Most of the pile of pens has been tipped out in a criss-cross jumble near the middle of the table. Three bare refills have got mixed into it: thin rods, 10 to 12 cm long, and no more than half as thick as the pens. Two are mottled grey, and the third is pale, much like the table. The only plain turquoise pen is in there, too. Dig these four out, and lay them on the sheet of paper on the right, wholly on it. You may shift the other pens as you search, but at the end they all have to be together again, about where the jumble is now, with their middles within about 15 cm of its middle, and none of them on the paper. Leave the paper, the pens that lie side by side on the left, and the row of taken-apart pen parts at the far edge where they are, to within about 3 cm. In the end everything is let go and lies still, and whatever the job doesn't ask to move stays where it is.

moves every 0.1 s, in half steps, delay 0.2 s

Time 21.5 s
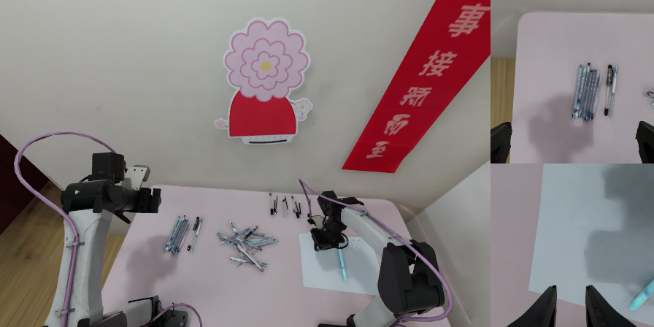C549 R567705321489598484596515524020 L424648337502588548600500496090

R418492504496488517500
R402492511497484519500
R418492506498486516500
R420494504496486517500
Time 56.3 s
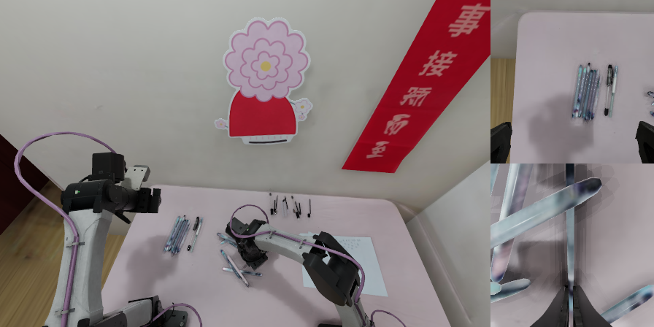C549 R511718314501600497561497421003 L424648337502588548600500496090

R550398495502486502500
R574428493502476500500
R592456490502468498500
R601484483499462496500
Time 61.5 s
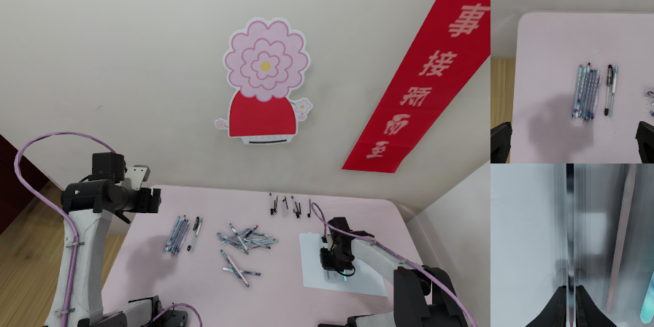C549 R583720308499600498600501491010 L424648337502588548600500496090

R500496502502498498507
R500494502502500500505
R500482502
R500472502
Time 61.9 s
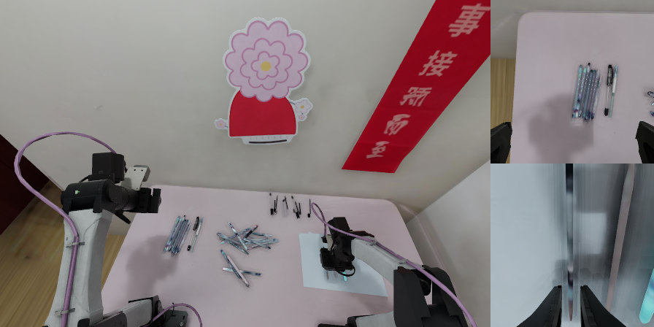C549 R583720308499600498600501491015 L424648337502588548600500496090

R499444504
R498416510
R482410517506492499500
R468420513502484500500
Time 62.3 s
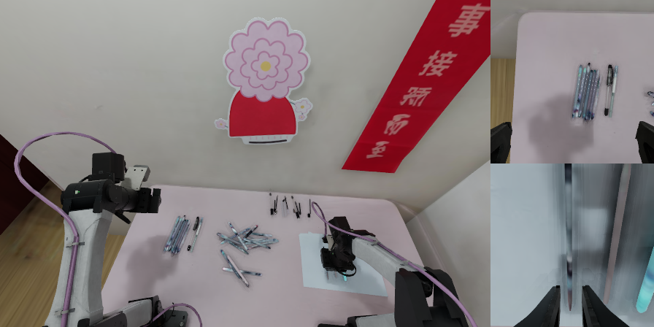C549 R583715308499600498600501491015 L424648337502588548600500496090

R445448512498468498500
R429466515496458499500
R447482512498468498500
R446490518498468498495
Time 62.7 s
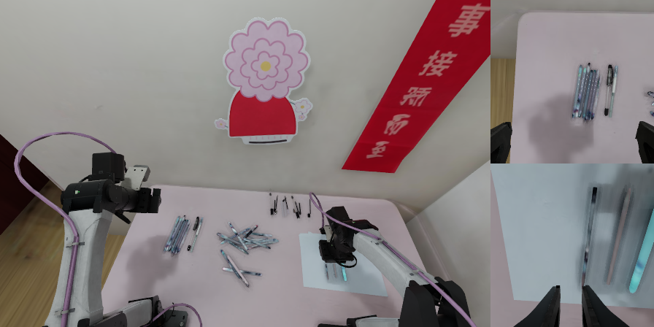C549 R574705313499600500600501507015 L424648337502588548600500496090

R439490523500464498495
R445488526502468500500
R438488530502464502500
R434486530502462502500
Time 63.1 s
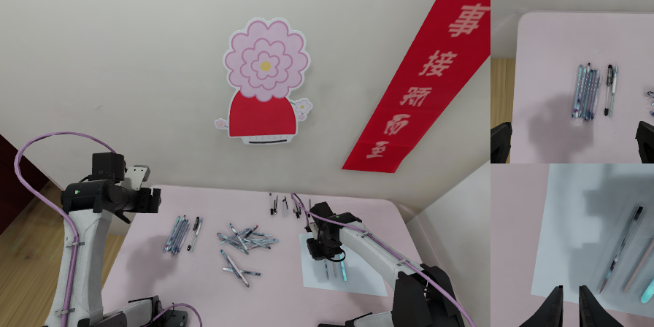C549 R566705315500600498597500523011 L424648337502588548600500496090

R444488529502468502500
R433488526502462502500
R431488527502460500500
R441490525502466500500
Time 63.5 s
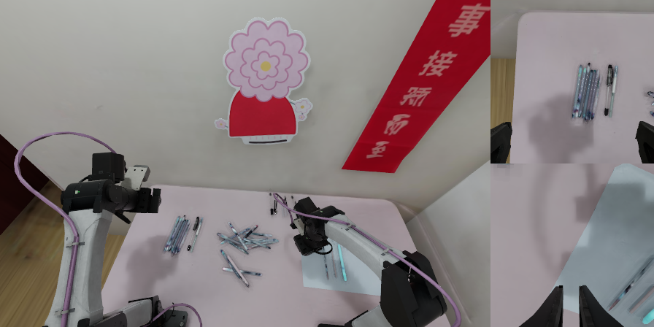C549 R558704319500600498592501539011 L424648337502588548600500496090

R435490526502462502500
R433490526500460500500
R445490524500468500500
R437492524502460500495
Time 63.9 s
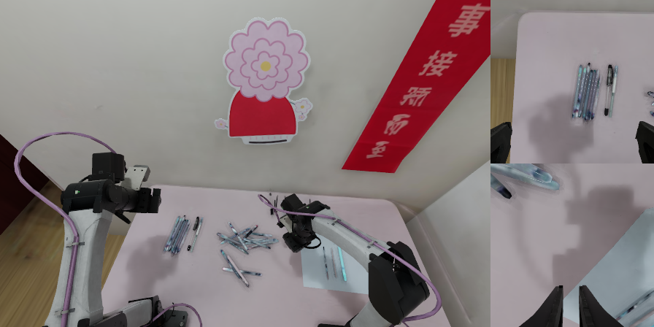C549 R546704324500600499582501557011 L424648337502588548600500496090

R437494522500456500495
R422496530500452500495
R412500531500452500500
R430502521500462500500
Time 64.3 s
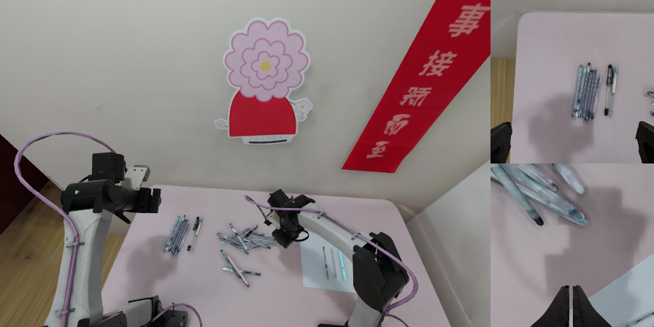C549 R537704329500600499571501571000 L424648337502588548600500496090

R438504517498466500500
R444504517498468498500
R442506519500470500500
R449506512500472500500
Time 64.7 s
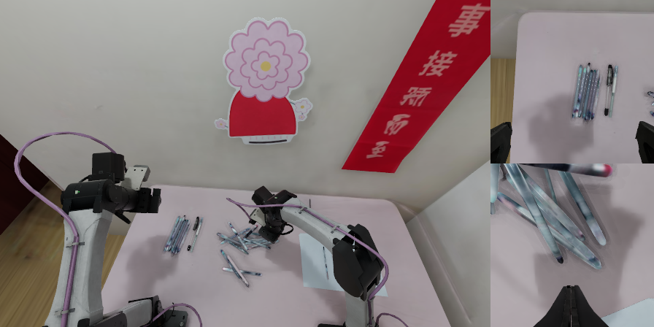C549 R525705334500600499555501583000 L424648337502588548600500496090

R468504503498480498500
R472500504498484498500
R475500506498486498500
R474502504498486500500
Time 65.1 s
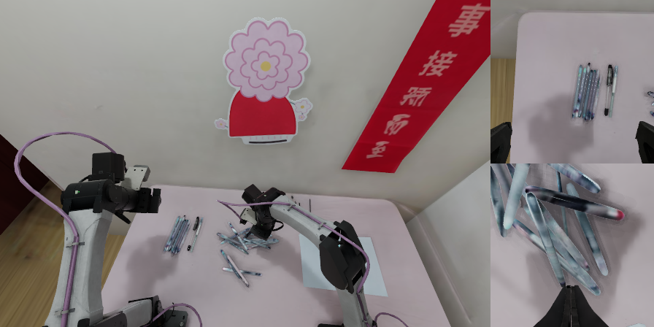C549 R520706336500600499548501588000 L424648337502588548600500496090

R474502500498486498500
R476502500498486498500
R476502502500488500500
R476502500500488500500
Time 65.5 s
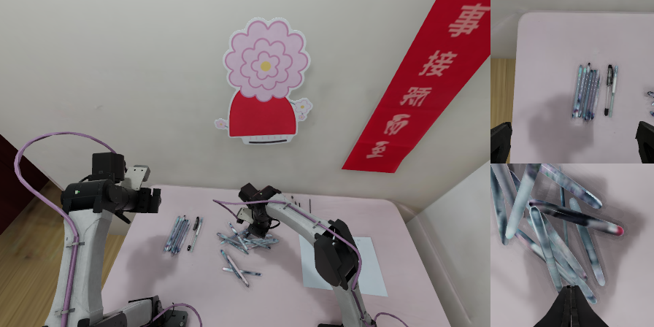C549 R517707337500600499543501590000 L424648337502588548600500496090

R482502499500490500500
R484500500500492500500
R490500498
R491498497
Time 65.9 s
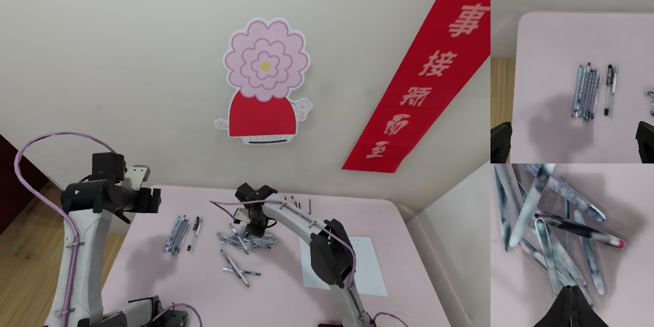C549 R515707338500600499539501592000 L424648337502588548600500496090

R491498497
R491498497
R491498497
R491498497
R491498497
R491500497
R491498497
R491500497
R492500499
R494500499
R494500499
R493500497
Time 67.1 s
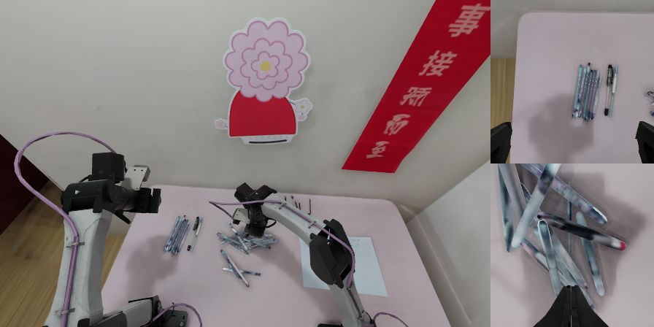C549 R515707338500600499539501592000 L424648337502588548600500496090

R494500499
R494500499
R494500499
R495500497
R495500497
R496500499
R496500499
R496500499
R496500499
R496500499
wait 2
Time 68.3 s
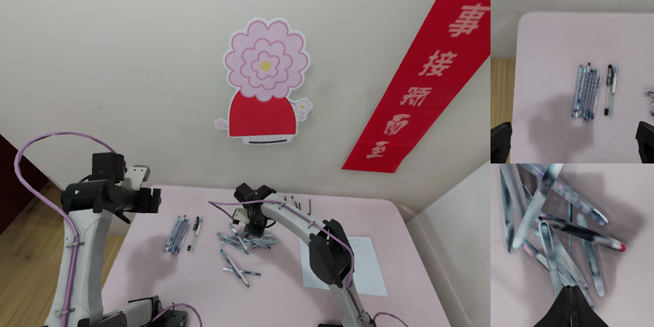C549 R514707338500600499538501593000 L424648337502588548600500496090

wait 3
R501520504
R500540510
R500550510
R503556510
